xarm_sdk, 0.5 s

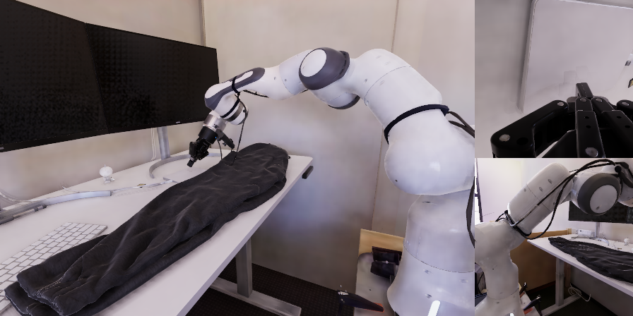R 767 -184 41, 33 52 -79, -11 85 52, 0. Camera 148 534 297, 47 -85 -25, -88 -47 -4
arm.set_servo_cartesian([766.9, -184.0, 40.6, 146.5, 19.7, 174.6])
arm.set_gripper_position(0)

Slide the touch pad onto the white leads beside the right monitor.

arm.set_servo_cartesian([764.4, -184.6, 37.7, 146.8, 19.4, 174.5])
